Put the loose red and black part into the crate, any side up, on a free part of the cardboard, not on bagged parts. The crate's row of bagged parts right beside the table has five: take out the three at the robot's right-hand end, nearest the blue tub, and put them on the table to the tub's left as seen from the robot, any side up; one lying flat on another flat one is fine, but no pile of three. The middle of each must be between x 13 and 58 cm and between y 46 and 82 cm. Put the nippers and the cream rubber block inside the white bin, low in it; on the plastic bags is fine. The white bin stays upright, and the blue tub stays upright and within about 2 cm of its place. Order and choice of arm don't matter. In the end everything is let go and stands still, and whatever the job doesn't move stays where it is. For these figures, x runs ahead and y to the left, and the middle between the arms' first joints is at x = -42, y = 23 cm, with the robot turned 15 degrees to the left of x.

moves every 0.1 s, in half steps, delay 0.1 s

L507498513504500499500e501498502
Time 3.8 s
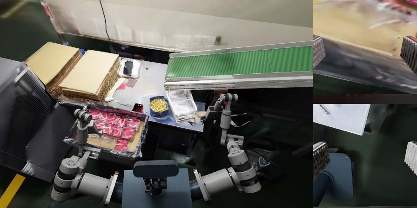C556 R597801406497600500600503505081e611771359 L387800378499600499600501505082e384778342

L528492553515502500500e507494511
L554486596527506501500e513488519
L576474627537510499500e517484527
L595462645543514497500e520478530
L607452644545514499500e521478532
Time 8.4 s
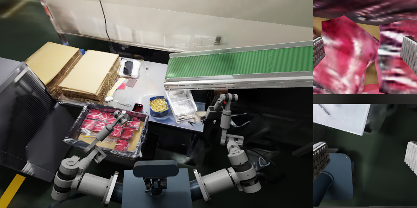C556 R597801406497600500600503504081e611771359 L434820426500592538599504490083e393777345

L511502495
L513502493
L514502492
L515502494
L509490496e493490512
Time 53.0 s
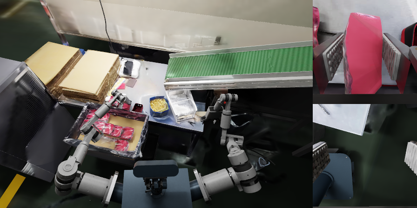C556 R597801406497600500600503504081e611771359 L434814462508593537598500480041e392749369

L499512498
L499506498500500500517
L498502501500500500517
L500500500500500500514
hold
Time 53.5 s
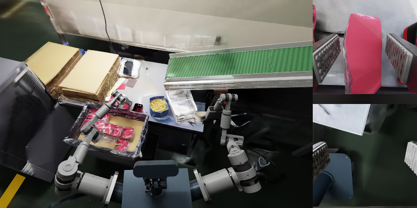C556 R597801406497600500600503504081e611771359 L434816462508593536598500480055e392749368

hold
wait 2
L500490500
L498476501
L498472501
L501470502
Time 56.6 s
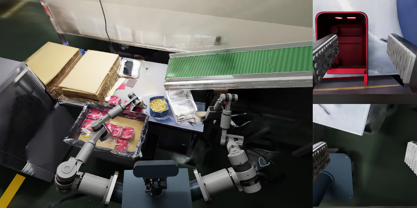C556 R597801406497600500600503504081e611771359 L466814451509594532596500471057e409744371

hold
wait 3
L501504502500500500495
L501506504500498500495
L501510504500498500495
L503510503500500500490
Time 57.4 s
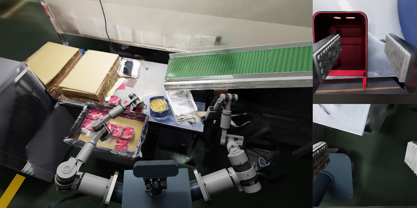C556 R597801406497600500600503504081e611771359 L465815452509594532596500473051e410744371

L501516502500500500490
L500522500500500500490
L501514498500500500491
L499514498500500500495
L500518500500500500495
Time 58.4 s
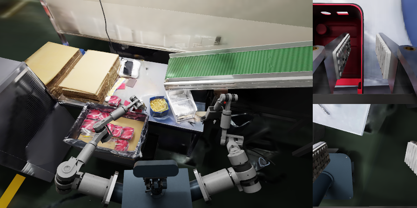C556 R597801406497600500600503504081e611771359 L466823452509594532596500472030e411746370

L498504501500500500495
L500502500500500500495
L500500500500500500490
L500500500500500500490
L502500499500500500490
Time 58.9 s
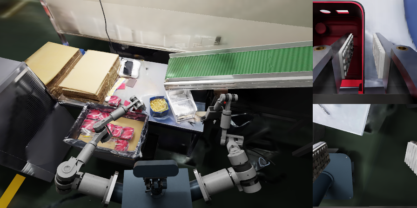C556 R597801406497600500600503504081e611771359 L466823452509594532596500473016e411746370

L502500499500500500492
L500500500500500500493
L500500500500500500494
L499500498500500500496
hold
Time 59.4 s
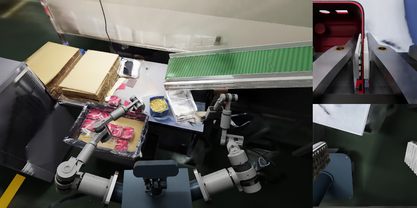C556 R597801406497600500600503504081e611771359 L466823452509594532596500473002e411746370

hold
hold
L501488502500500500505
L500478500
L500474500
L501470502
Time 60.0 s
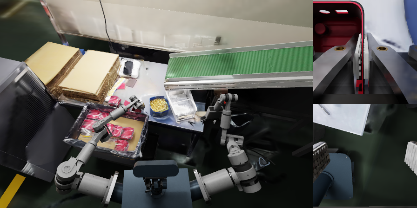C556 R597801406497600500600503504081e611771359 L465820452508594532596501473002e411745370

L501482502
L500496500
hold
hold
hold
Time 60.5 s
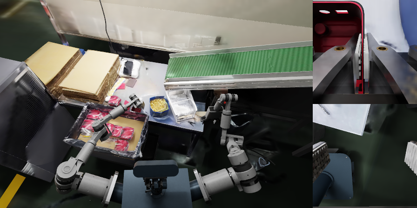C556 R597801406497600500600503504081e611771359 L466818452509594533596500473002e410744371

hold
L501494502500504500500e499494502
L499474504498514501500e492484508
L497452505498524501500e485472514
L500432506500530500500e478462518
L499422504500536500500e476454519
L501416504502538499500e476452519
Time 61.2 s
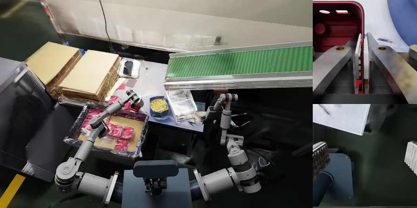C556 R597801406497600500600503504081e611771359 L465805452516595528587500451002e406737374

L502420501501536498500e477456516
L502436499501528498500e482464511
L500458500502516499500e487478507
L500484500502506499500e494492502
hold
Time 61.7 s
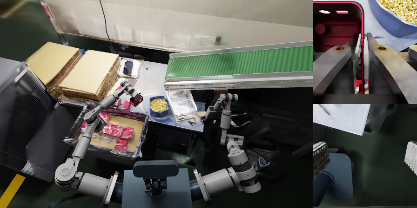C556 R597801406497600500600503504081e611771359 L466792452522594525575500433002e402729377

hold
hold
hold
L497500497500504500500e498500501
L491500488498512501500e485500500
L482502478498520501500e471502499
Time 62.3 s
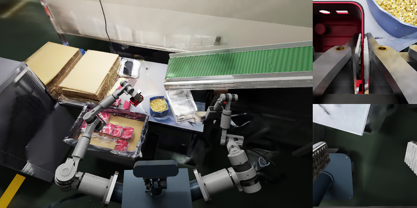C556 R597801406497600500600503504081e611771359 L466791451524594524572500430002e399729377

L471504466498528501500e456506497
L462506456499536502500e443508494
L455502447498542501500e435506490
L449502439498548501500e429508487
L446502433500548500500e428506484
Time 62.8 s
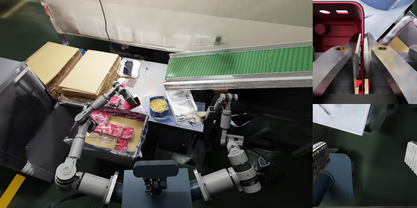C556 R597801406497600500600503504081e611771359 L456792438530595512541499409002e385731375

L447500429500550500500e425504480
L444500428500550500500e428502477
L448498429501546498500e434502476
L452498434501540498500e440502476
L459498445501534498500e451500480
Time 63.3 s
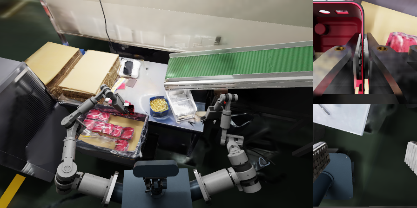C556 R597801406497600500600503504081e611771359 L443791419533594498497499400002e369731370

L469498459500526500500e465498484
L481498474500514500500e481498490
L494500491e491500496
hold
hold
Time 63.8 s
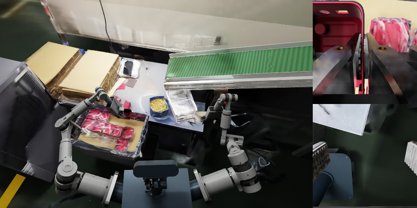C556 R597801406497600500600503504081e611771359 L439791413534594495485500401002e363733367

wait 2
L502534501500502500500e503516497
L502608501500508500500e511550485
L497668490498512501500e516576473
L493644481496510501500e512566474
L496566486e507530488
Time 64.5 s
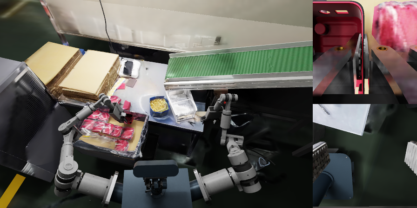C556 R597801406497600500600503504081e611771359 L438818411533594491478499402002e364741364

L501514496
hold
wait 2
L500508500
L500516500
L500516500
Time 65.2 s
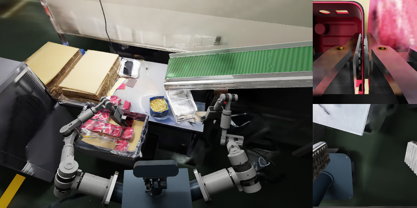C556 R597801406497600500600503504081e611771359 L439820412533594492477499403002e365744362

L500512500
L500506500500500500516
L500502500500500500516
L500500500500500500513
hold
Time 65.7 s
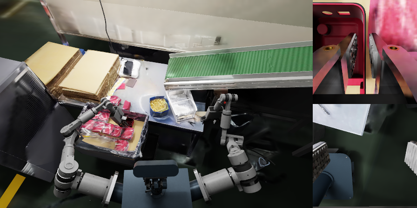C556 R597801406497600500600503504081e611771359 L439821412533594492478499403016e365745362

hold
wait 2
L500488500
L499476498
L500472500
L501482502
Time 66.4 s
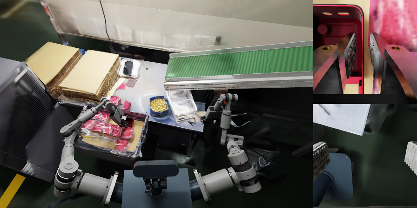C556 R597801406497600500600503504081e611771359 L438819411533594491478499403016e365744363

L499480502
L498474501
L501470502
L501480502
L501492502
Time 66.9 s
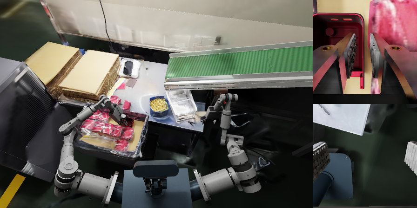C556 R597801406497600500600503504081e611771359 L438813411533594491478499403016e364741364

hold
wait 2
L499448498e494476508
L499356490e485432520
L497336490e483422523
L498414501e492460510
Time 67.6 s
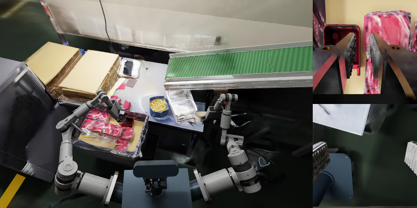C556 R597801406497600500600503504081e611771359 L439795410533594491478498403016e363734366

L499482502
hold
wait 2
R496502516506502500500e495504497
R486508557524504498500e481514489
R477506595540508496500e466524480
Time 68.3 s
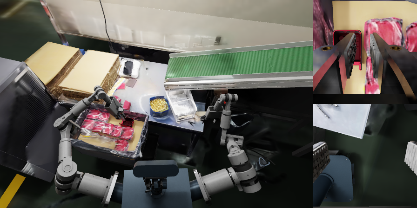C556 R596801412498600509600502503081e609772358 L439788410534594492477499403016e362730367

R474494608549510498500e461528475
R478482597545508499500e462526475
R486484559529504499500e475516484
R493494520510502499500e490506492
hold
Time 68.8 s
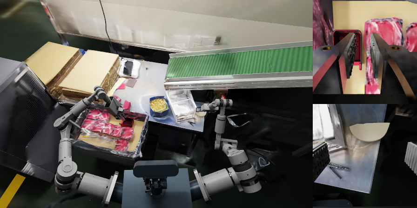C556 R592798432501592539600500498081e602776354 L439788410534594492477499403016e362730367

hold
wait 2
R501500502501494498500e504500501
R499502504500478492500e517496504
R502506506496460486500e535490507
R506508509495446481500e549484512
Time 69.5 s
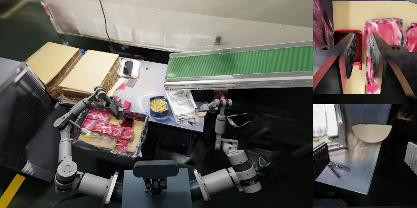C556 R591798433499592539599495514081e606775354 L439788410534594492477499403016e362730367

R510512508494438479500e557480512
R513514503492436477500e561476511
R518516499493438479500e558474510
R518514497494446483500e553476507
R517512495493460487500e541480506
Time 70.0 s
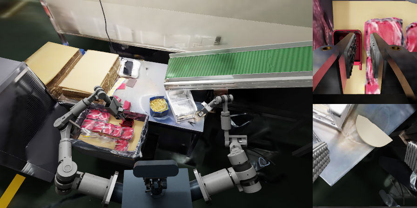C556 R593802433497595532572480566081e619771357 L439788410534594492477499403016e362730367

R512506497496476491500e524486504
R506502498499492496500e511496501
hold
hold
hold
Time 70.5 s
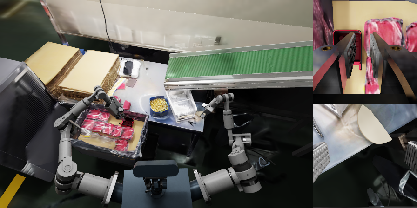C556 R595803432497596529564479574081e623768358 L439788410534594492477499403016e362730367

hold
R499502502498496501500e501498502
R498506509496490501500e500492508
R495514514494484500500e499488513
R493520520491476498500e497480519
R492524525489468499500e494474526
R492526525487466499500e495470528
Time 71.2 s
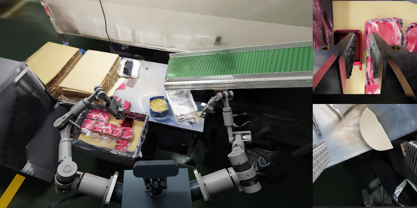C556 R594807436493597523551484585081e623765360 L439788410534594492477499403016e362730367

R494528524488464501500e494464533
R498528523488464501500e495462530
R501528520488464503500e494460533
R503526518489466505500e493462529
R505524513491472504500e494464526
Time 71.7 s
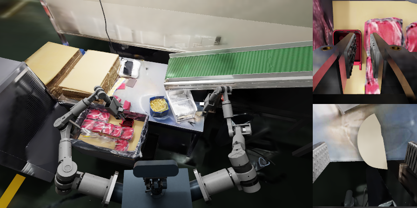C556 R593816442486599507515495599081e622755368 L439788410534594492477499403016e362730367

R506520509493476504500e495466522
R508516506495480503500e496472517
R505510505496484501500e497478513
R503504503498492501500e498486509
Re501494502
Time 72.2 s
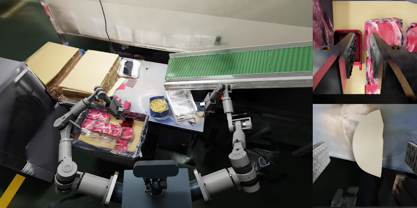C556 R594820444483599500498500600081e621749373 L439788410534594492477499403016e362730367

hold
hold
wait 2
R500512500500500500495
R500524500500500500495
R500520500500498500495
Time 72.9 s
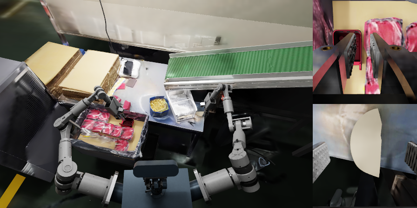C556 R594821445483598501498499600078e621749373 L439788410534594492477499403016e362730367

R500518500500498500493
R500520500500500500493
R498520499500500500495
R498518499500500500493
R498516499500500500493
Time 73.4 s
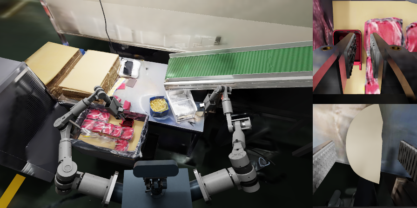C556 R594826445483598501498499600069e620750373 L439788410534594492477499403016e362730367

R498516499498500501495
R500512500498500501493
R500504500500500500493
R498500501502500499495
R500500500500500500493
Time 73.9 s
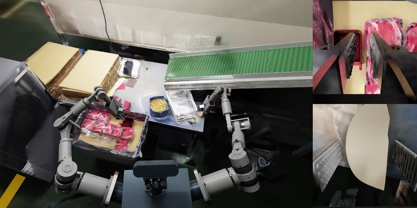C556 R594829444483599500498500600057e619750372 L439788410534594492477499403016e362730367

R500500500500500500493
R500500500500500500495
R500502500500500500493
R500500500500500500493
R500500500500500500495
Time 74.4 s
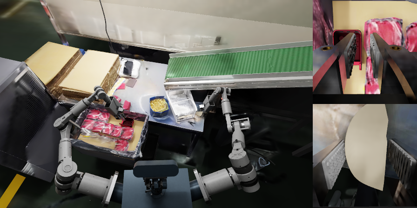C556 R594829444483599500498500600047e619751372 L439788410534594492477499403016e362730367

R500500500500500500493
R500500500500500500495
R500500500500500500495
R500488500500500500507
R500476500
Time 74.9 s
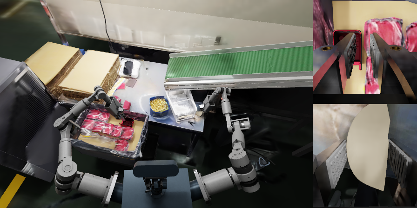C556 R594829444483599500498500600045e619750372 L439788410534594492477499403016e362730367

R501472502
R501470502
R501478502
R502492501
hold
